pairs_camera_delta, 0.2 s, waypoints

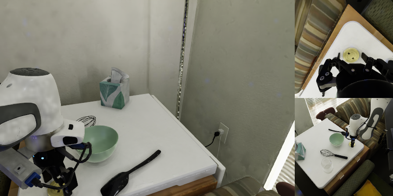R -249 252 543, -5 90 44, -84 -27 47, 86. Camera 492, 4 -89 -45

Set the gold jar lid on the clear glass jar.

position x=+1 y=+2 z=+6 rotation rx=+0.4 ry=+0.3 rz=+0.2
